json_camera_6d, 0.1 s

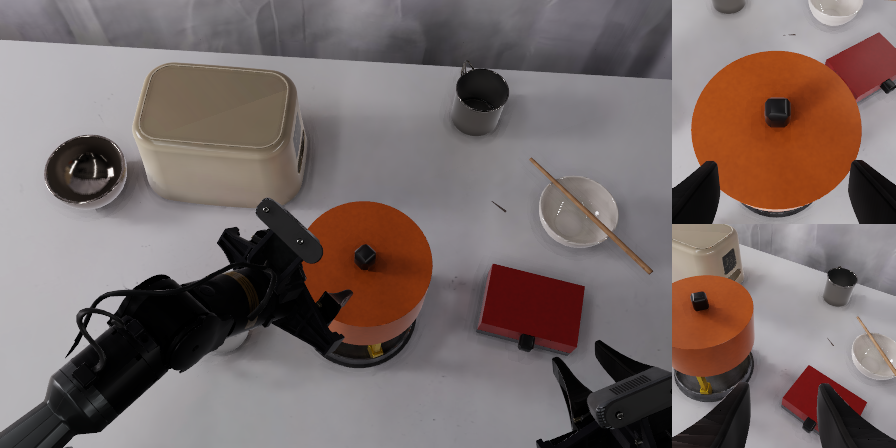R 230 131 654, -27 -51 82, 93 -35 10, 36. L -21 55 762, 52 -11 85, 68 65 -33, 69. Camera 981, 0 -44 -90
{"right": {"position": [0.230, 0.131, 0.654], "rotation": [-0.236, -0.790, -0.566, 0.933, -0.348, 0.096], "gripper": 0.036}, "left": {"position": [-0.021, 0.055, 0.762], "rotation": [0.515, -0.749, -0.417, 0.681, 0.653, -0.332], "gripper": 0.069}}

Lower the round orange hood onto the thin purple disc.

{"right": {"position": [0.230, 0.131, 0.654], "rotation": [-0.237, -0.790, -0.566, 0.933, -0.347, 0.095], "gripper": 0.037}, "left": {"position": [-0.024, 0.057, 0.764], "rotation": [0.523, -0.748, -0.409, 0.682, 0.655, -0.326], "gripper": 0.070}}
